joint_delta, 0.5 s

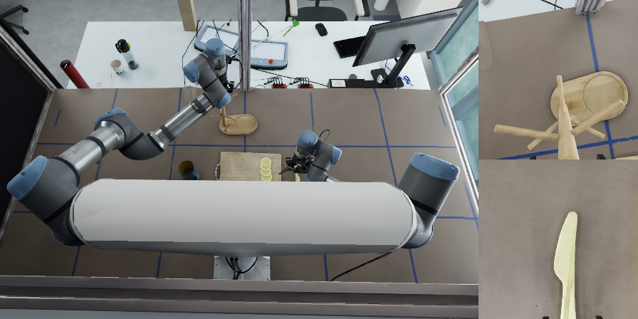R joints 39 -70 99 -81 116 -119, 450 -287 41, -1 0 -100, 1 100 0, 45. L joints -58 -160 -62 -78 -127 -33, 726 110 306, 0 1 -100, -17 -99 -1, 60. Camera -189 -13 1516, 42 2 -91, 1 -100 -2

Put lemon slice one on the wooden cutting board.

R492661430416496554531 L423617312626465588501
